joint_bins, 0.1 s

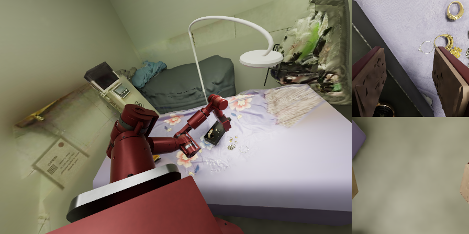R joints 119 -77 -85 -77 19 53 -9, 518 -402 -19, 52 2 -85, 0 -100 -2, 74. L joints 31 75 -85 -69 -19 96 12, 556 551 92, 14 -6 -99, -20 -98 3, 31. Base. Head 68 56. Camera 232 67 804, 8 78 -63, 85 -37 -36

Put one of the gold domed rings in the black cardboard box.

128 128 128 128 128 128 128 255 126 137 127 128 136 130 106 109 128 128 128 128 128
